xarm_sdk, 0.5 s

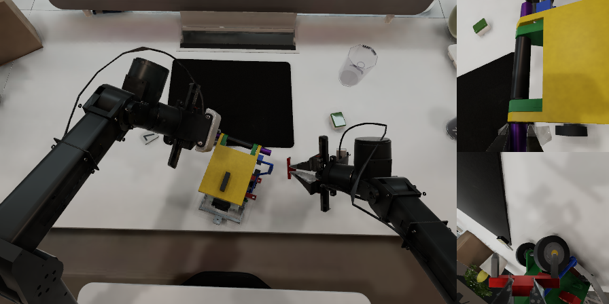R 355 -156 91, 33 69 -65, -83 -12 -55, 14. L 400 37 178, 5 -75 -66, -90 25 -36, 12. Camera 143 -4 756, 35 1 -94, 4 -100 0
right.set_servo_cartesian([354.7, -155.9, 90.6, -139.7, 31.9, -57.5])
right.set_gripper_position(131)
left.set_servo_cartesian([399.8, 37.3, 178.3, -151.5, -41.4, -125.2])
left.set_gripper_position(114)

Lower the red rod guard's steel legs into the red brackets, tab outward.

right.set_servo_cartesian([320.5, -114.5, 95.3, -161.3, 55.4, -86.9])
right.set_gripper_position(0)
left.set_servo_cartesian([399.7, 37.2, 178.4, -151.5, -41.5, -125.3])
left.set_gripper_position(0)
